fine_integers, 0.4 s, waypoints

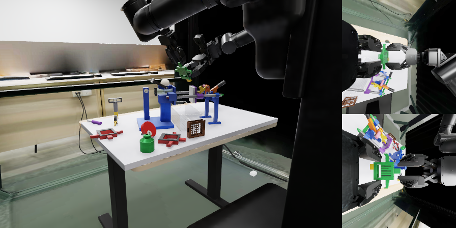R 516 -41 197, -4 85 -53, 100 5 1, 64. L 514 -4 268, 4 -53 -85, -100 -5 -1, 33. Camera -407 690 313, 79 -55 -26, -57 -82 0
51599,-4095,19746,-15577,-16406,-8734,6397,51437,-415,26831,19541,-18716,5768,3309

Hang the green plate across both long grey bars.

51745,-4064,19931,-15570,-16399,-8783,2261,51399,-744,26053,19535,-18761,5712,0
